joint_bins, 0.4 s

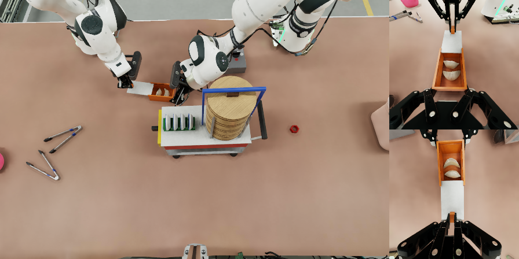R joints 49 -4 -10 -165 5 164 -48, 276 -297 66, 1 4 -100, 99 -12 0, 14. L joints -35 48 -34 -108 -73 180 117, 301 -101 14, -7 -62 -79, -99 11 0, 75. Camera 829 27 933, -35 -2 -94, 0 100 -2

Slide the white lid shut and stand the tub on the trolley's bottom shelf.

127 128 129 128 129 128 128 0 128 128 128 128 128 128 128 100
